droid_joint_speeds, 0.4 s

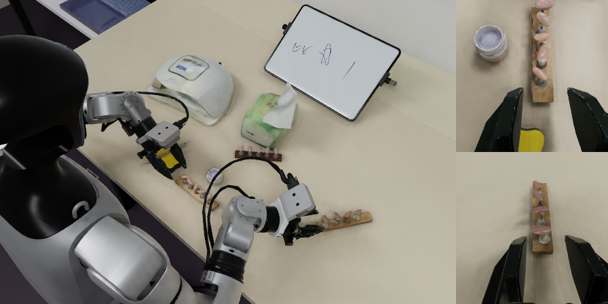R joints -14 -28 12 -12 52 22 -67, 326 -260 40, 71 -57 -42, -63 -78 1, 33. L joints -40 48 -39 -12 -17 32 -60, 239 41 40, -3 -71 -71, -100 3 1, 36. Camera -57 -358 739, 46 39 -80, 63 -77 -1

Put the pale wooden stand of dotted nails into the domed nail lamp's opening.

[0.00, 0.00, 0.00, 0.00, 0.00, 0.00, 0.00, 0.58, 0.01, -0.08, -0.05, 0.07, 0.06, -0.03, 0.04, 0.56]
